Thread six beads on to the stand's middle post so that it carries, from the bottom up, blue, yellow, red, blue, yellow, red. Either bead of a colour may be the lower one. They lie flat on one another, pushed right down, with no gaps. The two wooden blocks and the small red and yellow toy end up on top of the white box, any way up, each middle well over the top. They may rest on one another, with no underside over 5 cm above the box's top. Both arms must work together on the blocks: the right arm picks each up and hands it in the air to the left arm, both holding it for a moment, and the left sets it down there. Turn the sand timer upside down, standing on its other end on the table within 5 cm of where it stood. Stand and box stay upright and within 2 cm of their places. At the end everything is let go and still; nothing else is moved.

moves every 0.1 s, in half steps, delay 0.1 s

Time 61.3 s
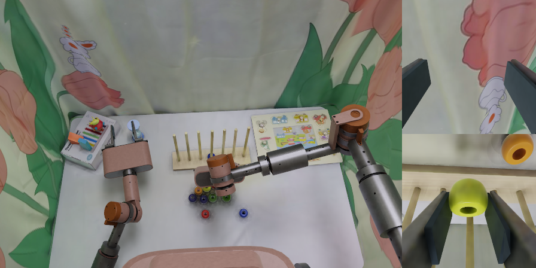C562 R506772364493582556401500488027e587691347 L432751390478500598402500478059e407780251

R503374512
R503372512502504502490
R505376512502506502490
R503378512
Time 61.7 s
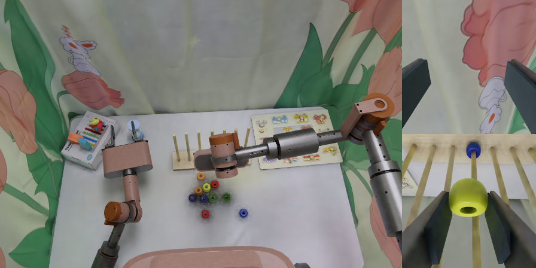C562 R507749366495583556400500491027e589680347 L432751390478500598402500478059e407780251

R499406518
R495432524500504502490
R490466536
R484490543
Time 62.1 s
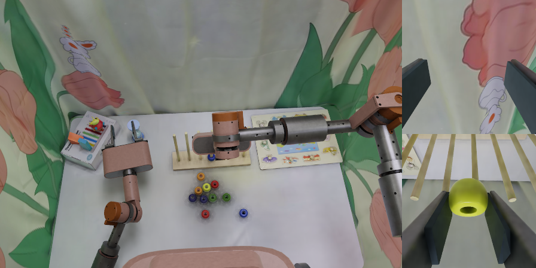C562 R506733370495583556400499492027e590671346 L432751390478500598402500478059e407780251

R486510535
R489520524
R495516512
R498506504
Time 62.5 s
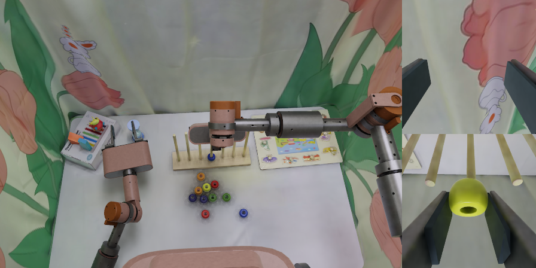C562 R504733377495582556400499493027e589671346 L432751390478500598402500478059e407780251

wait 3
R498504502
R498508506
R498510506
R498508506
